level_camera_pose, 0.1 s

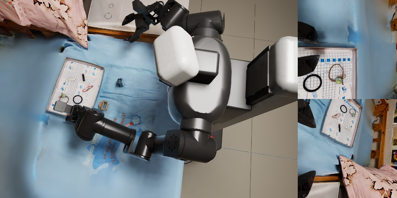R -146 986 646, -81 58 -9, -12 0 99, 92. L -444 1125 226, -63 76 14, 23 0 97, 25. Camera 1263, 0 96 27, 100 0 0
R463746411419558491488500599092 L389781306437576514523500597025

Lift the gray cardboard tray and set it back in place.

L387785306437576514522501598024
